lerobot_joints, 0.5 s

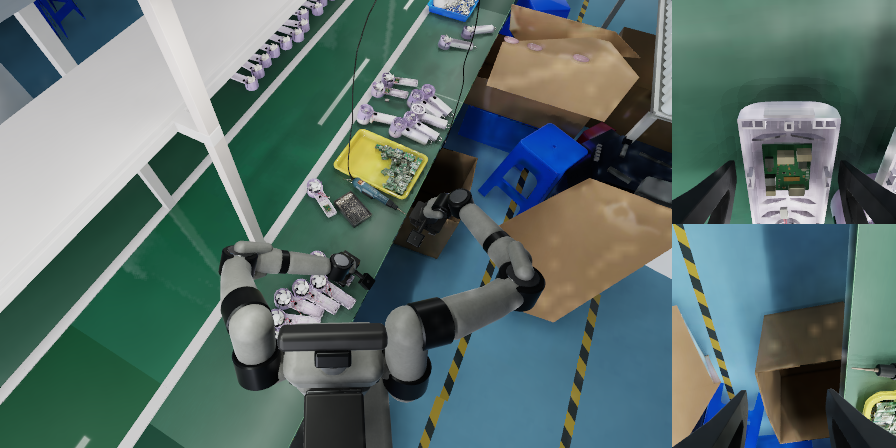R joints -66 65 -68 -91 -28 -35 -61, 438 -300 185, 8 -5 -100, 56 83 1, 42. L joints -56 16 -94 -99 -22 50 -61, 340 -30 28, 6 9 -99, -82 57 0, 55. Camera -134 -6 1245, 49 -1 -87, -2 -100 0
{"right_j1.pos": -66.0, "right_j2.pos": 64.7, "right_j3.pos": -68.4, "right_j4.pos": -90.7, "right_j5.pos": -28.4, "right_j6.pos": -34.7, "right_j7.pos": -61.2, "right_grip.pos": 47, "left_j1.pos": -55.6, "left_j2.pos": 15.6, "left_j3.pos": -93.6, "left_j4.pos": -99.4, "left_j5.pos": -21.9, "left_j6.pos": 50.1, "left_j7.pos": -60.9, "left_grip.pos": 61}

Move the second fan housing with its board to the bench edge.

{"right_j1.pos": -66.0, "right_j2.pos": 64.7, "right_j3.pos": -68.4, "right_j4.pos": -90.7, "right_j5.pos": -28.4, "right_j6.pos": -34.7, "right_j7.pos": -61.2, "right_grip.pos": 48, "left_j1.pos": -55.4, "left_j2.pos": 15.5, "left_j3.pos": -93.6, "left_j4.pos": -99.3, "left_j5.pos": -22.1, "left_j6.pos": 49.9, "left_j7.pos": -60.9, "left_grip.pos": 35}
